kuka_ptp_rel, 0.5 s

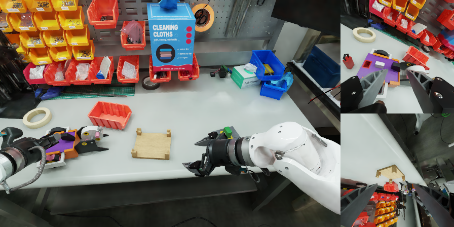R joints -50 -15 58 -130 -100 -57 -8, 410 -88 136, 45 57 -68, -78 62 0, 84. L joints 114 -17 -123 -113 -117 37 29, 517 372 129, 81 -17 -57, 9 -91 40, 42. Camera 96 17 658, 68 -8 -73, -12 -99 0

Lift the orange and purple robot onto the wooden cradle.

R: PTP_REL {A1 0.02, A2 0.10, A3 -0.05, A4 -0.03, A5 -0.05, A6 0.10, A7 -0.09}
L: PTP_REL {A1 -1.00, A2 6.24, A3 8.86, A4 3.19, A5 0.60, A6 -8.31, A7 -5.01}
L: GRIP(42.1)
